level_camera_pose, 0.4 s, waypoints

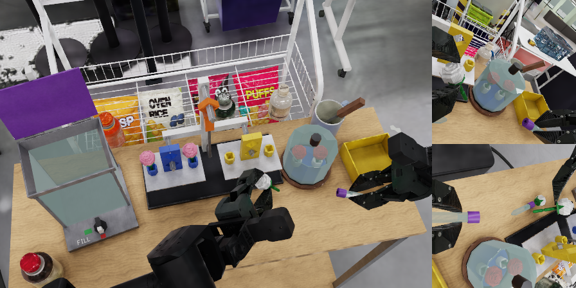R 311 902 364, -59 80 6, 17 5 98, 15. L 106 864 377, 43 50 75, 42 62 -66, 34. Camera 1088, 0 88 48, 100 0 0
R578726341441580506517505598015 L526716344543550575542562434034

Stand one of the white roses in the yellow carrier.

R597732369458590514535502593000 L533713357529562573503576435032
